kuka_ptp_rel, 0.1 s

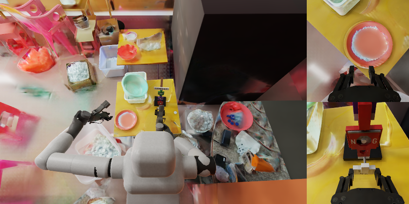R joints 20 6 -58 -58 44 -3 -44, 533 -67 62, 86 -7 -50, -9 -100 -1, 43. L joints -51 81 79 -95 -56 21 -29, 425 336 206, 40 -41 -82, -72 -70 0, 30. Camera -83 4 1414, 46 -1 -89, -2 -100 0

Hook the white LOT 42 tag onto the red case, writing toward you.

R: PTP_REL {A1 0.29, A2 -0.08, A3 0.07, A4 0.27, A5 0.14, A6 0.17, A7 0.20}
R: GRIP(32.4)
L: GRIP(29.8)
